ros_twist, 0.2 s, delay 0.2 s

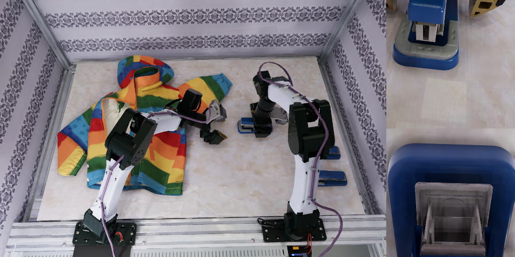R 393 -238 13, -2 5 -100, -100 -2 1, 79. L 373 -103 27, -6 -88 -48, -99 -1 14, 84. Camera -150 8 953, 49 1 -87, -2 -100 -1

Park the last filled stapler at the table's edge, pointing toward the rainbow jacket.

right_twist: {linear: {x: 0.001, y: -0.001, z: 0.000}, angular: {x: 0.00, y: 0.00, z: 0.00}}
right_gripper: {position: 0.040}
left_twist: {linear: {x: 0.003, y: -0.004, z: 0.011}, angular: {x: -0.01, y: -0.02, z: 0.01}}
left_gripper: {position: 0.085}
